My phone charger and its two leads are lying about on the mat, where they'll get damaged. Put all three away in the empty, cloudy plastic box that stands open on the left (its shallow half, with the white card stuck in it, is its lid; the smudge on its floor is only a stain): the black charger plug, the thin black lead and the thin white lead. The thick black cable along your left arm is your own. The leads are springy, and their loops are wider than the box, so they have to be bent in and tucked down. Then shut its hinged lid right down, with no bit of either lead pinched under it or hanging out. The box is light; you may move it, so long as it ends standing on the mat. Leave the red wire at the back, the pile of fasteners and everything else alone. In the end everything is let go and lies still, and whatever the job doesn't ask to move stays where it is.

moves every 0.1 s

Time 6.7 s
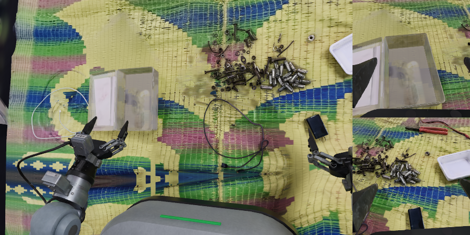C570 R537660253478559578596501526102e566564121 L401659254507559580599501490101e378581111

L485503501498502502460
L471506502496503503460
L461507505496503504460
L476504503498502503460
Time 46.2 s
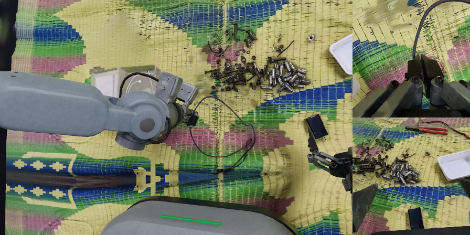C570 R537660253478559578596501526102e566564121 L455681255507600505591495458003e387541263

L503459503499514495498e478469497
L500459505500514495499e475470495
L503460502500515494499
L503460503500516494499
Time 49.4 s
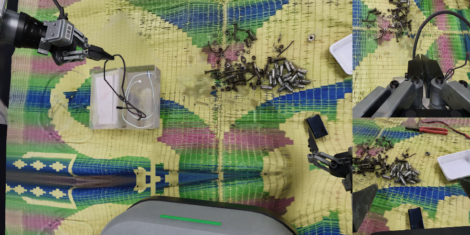C570 R537660253478559578596501526102e566564121 L419631286559579486495486401003e347508241

L501499501
L501499501
L501499501
L501498501
hold
L497504510504502497499
L493508518508504495499
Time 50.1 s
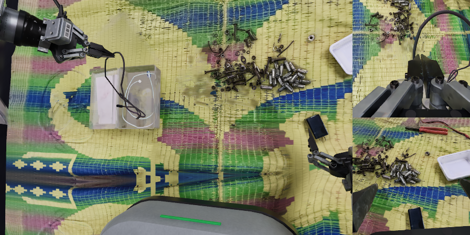C570 R537660253478559578596501526102e566564121 L419631289561578487492490401003e347510241

L490517524510503496498
L492520526511502497499
L493522526511501497499
L494521526511501497499
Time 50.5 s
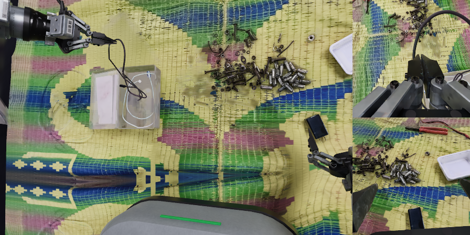C570 R537660253478559578596501526102e566564121 L416639299565576498488507401003e347517243

L494521521510501499499
L496520517510500500499
L499519506509498501499
L500518497507497502499e490507492
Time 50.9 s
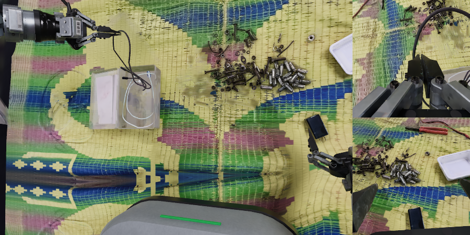C570 R537660253478559578596501526102e566564121 L415647306565575510489522403003e347521244

L502517485505496503499e488504489
L505515482505494502499
L507514478504495502499
L505514479504495503499
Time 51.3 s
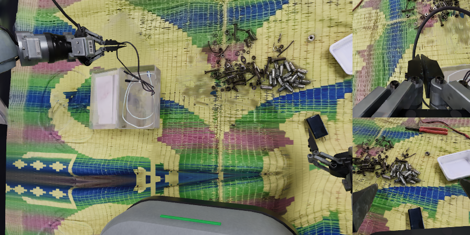C570 R537660253478559578596501526102e566564121 L415653300560577522496530405003e342522240

L506514480504494504499
L506515478503494503499
L507516476500494503499
L505519474497494504499
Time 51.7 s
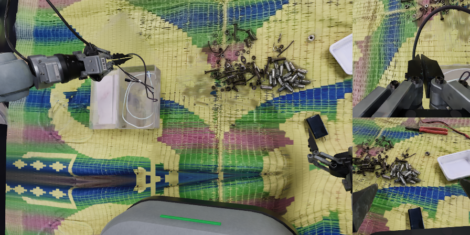C570 R537660253478559578596501526102e566564121 L416659293553579531504534406003e341524238

L507519474496494504498
L507520474496493504499
L508520473495493504499
L509519474495493504498
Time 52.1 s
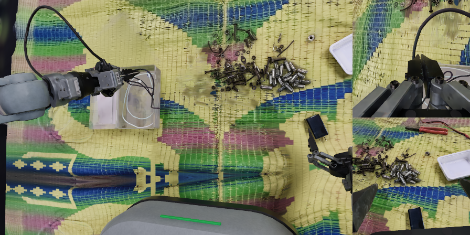C570 R537660253478559578596501526102e566564121 L418667285544584532512530405003e342527240

L508517477496492504498
L507517477495492504498
L506515480494492506498
L504513485494491507498
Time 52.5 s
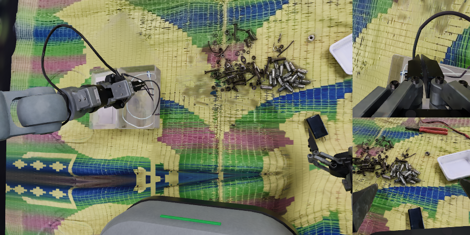C570 R537660253478559578596501526102e566564121 L419674277533589531523525406003e345531243

L504510488495491507498
L502510489495490508498
L503509489495490508498
L503509490495490507498
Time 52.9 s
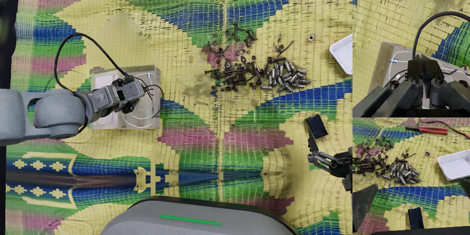C570 R537660253478559578596501526102e566564121 L418677274517594529535522409003e350535247

L501509492496490507498e524503518
L499510494497490507498e528500520
L494509500498492505498
L489510503498493503498
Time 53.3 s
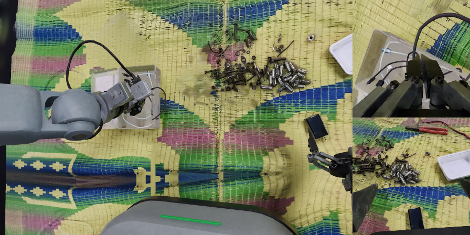C570 R537660253478559578596501526102e566564121 L418681272506596527545521413003e358536252

L486510505499493502498e510497507
L486510506499494500498e511494508
L484509508499495501498
L482509509499494501498
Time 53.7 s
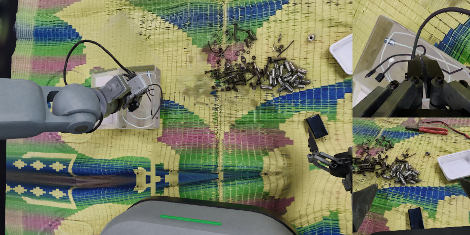C570 R537660253478559578596501526102e566564121 L412685275503597526553520417003e360536254

L485510507499495500498
L485511506498495500498e505501503
L485512506497497501498e509499506
L483512508497501502498
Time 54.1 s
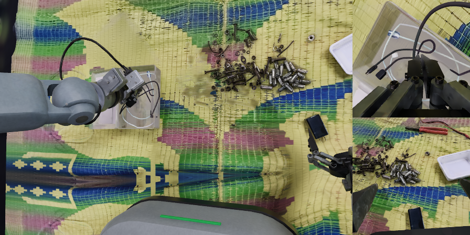C570 R537660253478559578596501526102e566564121 L408689277502597522557517419003e362537254

L482513509497502502498
L482514508497503502498
L483515506496503502498
L482515506496503502498e513502507
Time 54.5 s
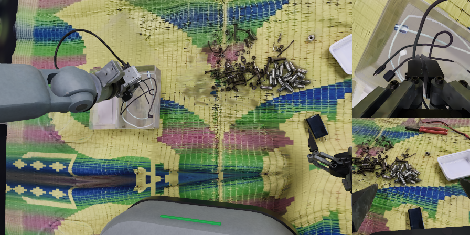C570 R537660253478559578596501526102e566564121 L402695280502599517553514416003e364538255

L483513506496502502498e515502508
L483511506497502502498
L487509507498501502498
L489507504498500503498
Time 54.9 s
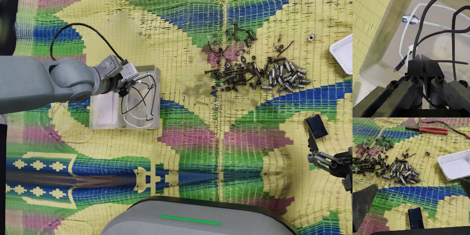C570 R537660253478559578596501526102e566564121 L397698283500599513551512415003e368540257

L492504503498499504498
L493503502498498504498e514500506
L494503502499498504498e515499507
L493501504499499504498
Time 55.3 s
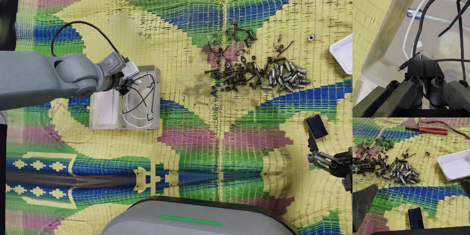C570 R537660253478559578596501526102e566564121 L395700284494599511552512416003e373540259

L493501505501499504498
L494501505502498505498
L497502502504498505498
L499502503506499505498e512503504
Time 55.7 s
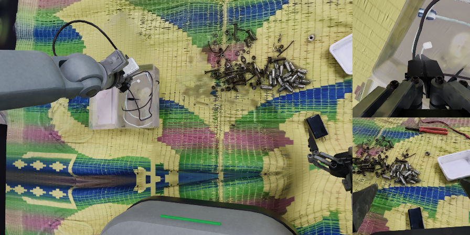C570 R537660253478559578596501526102e566564121 L393700287487598517553521418003e375541260

L501502500507499506498e513505504
L501502500509500507498
L502503499509500506498
L504504498509499505498
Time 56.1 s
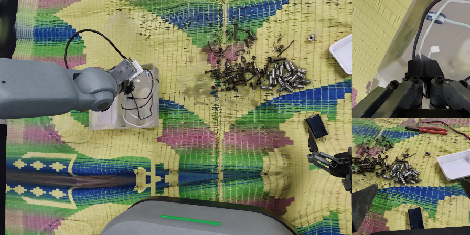C570 R537660253478559578596501526102e566564121 L392700289478593530552537423003e379545261

L504503500509499505498
L503503499509500505498
L503503498505500503498
L502503495
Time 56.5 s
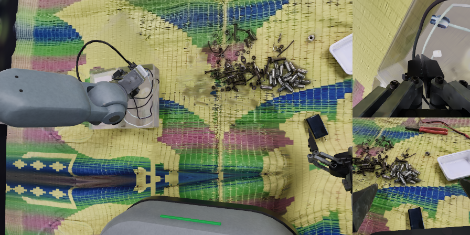C570 R537660253478559578596501526102e566564121 L393701289473588539550548428003e381549260

L501500498
hold
hold
R501511495500499500460 L501500499500500500516
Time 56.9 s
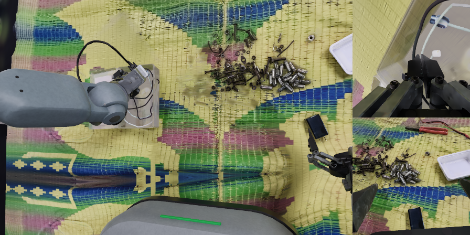C570 R537661253478559578596501527097e566565121 L393701289473588539550548428004e381549261

R503522490500498500460 L501500499500500500516
R504529486500498500470 L505487494500500500513
R504528486500498500490 L508474489
R503529486 L508467487
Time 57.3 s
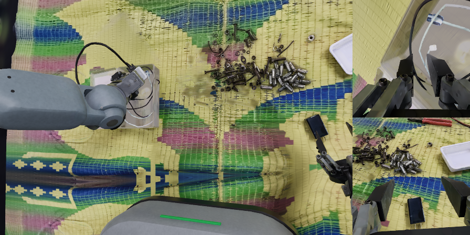C570 R538671248476559577595501530062e565567121 L395695286473588540550548428018e380545261

R504528487500498500500 L506466486
R502518492 L503479491
R503518492500499500500 L502487494497505494500
R502521490501498501500 L499488494495510490500
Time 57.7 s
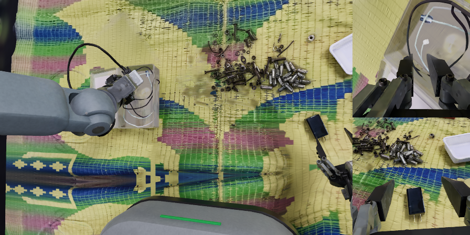C570 R538679245473558577595501532062e564570123 L397687282480590538548543424018e375536260

R503529486 L492484495495511489500
R504529487500498500500 L494485494494511488500
R503528487 L491485494494511488500
R505529487500498500500 L491485495495512488500
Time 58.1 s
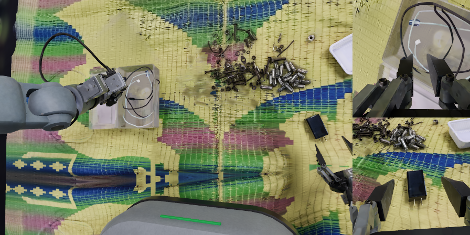C570 R539689239471557577594501535062e562575124 L396681280504595531540526412018e365524256

R503527487500497500500 L490486495495510489500
R504524489 L490487497495508490500
R503518492 L491489500497507493500
R501510496 L491490500497507493500
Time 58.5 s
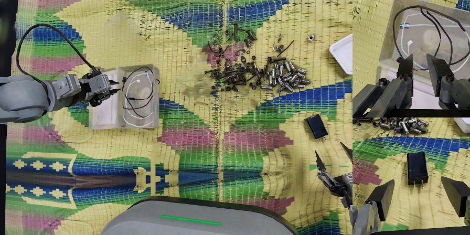C570 R541698235469557576593501537062e560580126 L394676277521595521531514406018e358517251

R500503499 L494490498497508491500
L490491501498507493500e485496489
L492495501499503497500
L495495502499502497500
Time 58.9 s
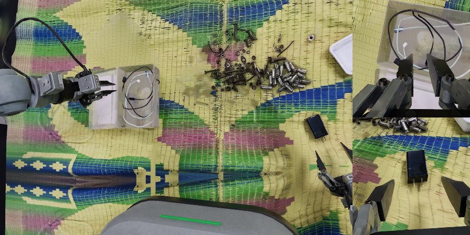C570 R541698235469557576593501537062e560580127 L393674276531594515524508403018e354516248

L498494499498504495500
L494494501498505495500
L494495501498505496500
L493494501499504496500
